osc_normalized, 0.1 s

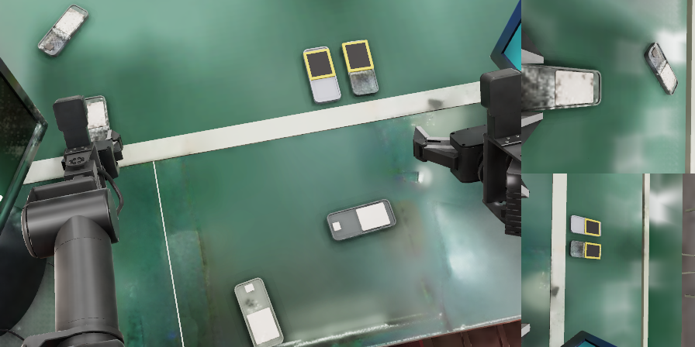R 477 -276 260, 75 2 -66, 3 -100 0, 106. L 656 264 27, 70 1 -71, 1 -100 0, 48. Camera 134 69 1131, 34 -7 -94, -19 -98 0

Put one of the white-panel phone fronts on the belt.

[0.000, 0.000, 0.000, 0.000, 0.000, 0.000, -1.00, -0.003, -0.017, -0.002, -0.023, 0.003, 0.010, -0.07]
